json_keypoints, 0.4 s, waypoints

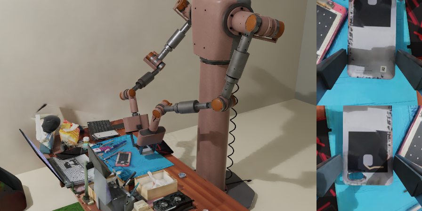R 404 -106 56, -3 42 -91, 100 9 0, 72. L 395 -7 57, 5 -43 -90, -99 -11 -1, 70. Camera 941 1681 964, -32 -88 -34, -94 34 0
{"right": {"points": [407.9, -156.4, 164.4, 358.1, -109.8, 55.5, 449.7, -101.9, 55.8]}, "left": {"points": [388.4, 44.8, 165.0, 349.8, -11.6, 56.5, 439.6, -1.6, 57.0]}}

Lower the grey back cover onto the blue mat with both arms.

{"right": {"points": [404.1, -156.4, 136.7, 356.9, -109.4, 27.8, 443.2, -102.3, 27.9]}, "left": {"points": [384.9, 44.6, 136.7, 348.6, -11.1, 28.1, 433.2, -1.7, 28.4]}}
